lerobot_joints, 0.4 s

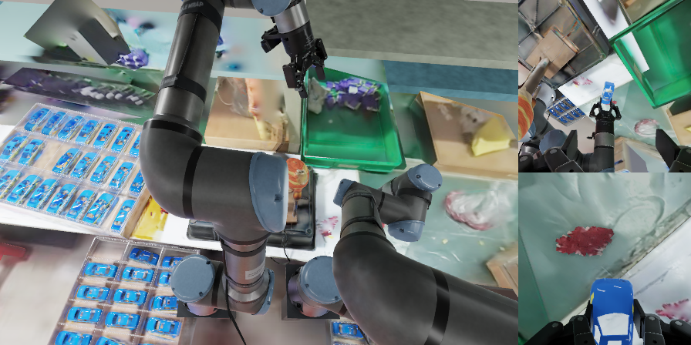R joints -113 -78 -145 -41 101 116, 262 -374 55, 15 14 -98, -66 75 0, 46. L joints -98 -102 -63 -121 64 -57, 453 -147 424, -30 -40 -87, 79 -62 1, 88. Camera -136 -4 966, 51 0 -86, 1 -100 0
{"right_j1.pos": -113.0, "right_j2.pos": -78.4, "right_j3.pos": -145.1, "right_j4.pos": -41.3, "right_j5.pos": 100.9, "right_j6.pos": 115.8, "right_grip.pos": 53, "left_j1.pos": -97.8, "left_j2.pos": -101.7, "left_j3.pos": -62.8, "left_j4.pos": -121.5, "left_j5.pos": 64.2, "left_j6.pos": -56.5, "left_grip.pos": 100}

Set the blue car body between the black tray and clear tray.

{"right_j1.pos": -112.9, "right_j2.pos": -76.9, "right_j3.pos": -144.2, "right_j4.pos": -43.6, "right_j5.pos": 100.8, "right_j6.pos": 115.9, "right_grip.pos": 7, "left_j1.pos": -97.8, "left_j2.pos": -101.7, "left_j3.pos": -62.8, "left_j4.pos": -121.5, "left_j5.pos": 64.2, "left_j6.pos": -56.5, "left_grip.pos": 100}
